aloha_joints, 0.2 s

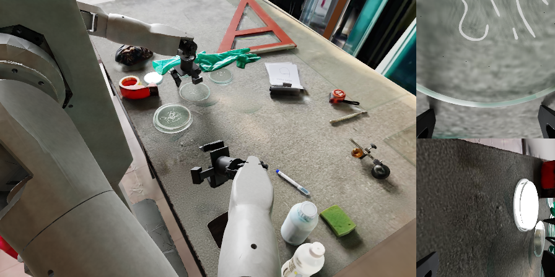R joints -37 -63 74 113 34 45 22, 348 -82 110, -23 79 -57, 13 60 79, 89. L joints 30 60 -53 -87 -27 32 75, 517 449 13, -4 17 -98, -99 -15 1, 89. Camera 118 -528 804, 31 57 -76, 88 -47 0
[0.532, 1.043, -0.927, -1.517, -0.479, 0.559, 1.317, 0.98, -0.638, -1.096, 1.284, 1.967, 0.599, 0.785, 0.386, 0.99]

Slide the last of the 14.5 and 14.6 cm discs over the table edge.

[0.528, 1.041, -0.928, -1.518, -0.478, 0.548, 1.310, 1.00, -0.639, -1.107, 1.280, 1.967, 0.607, 0.796, 0.374, 1.00]
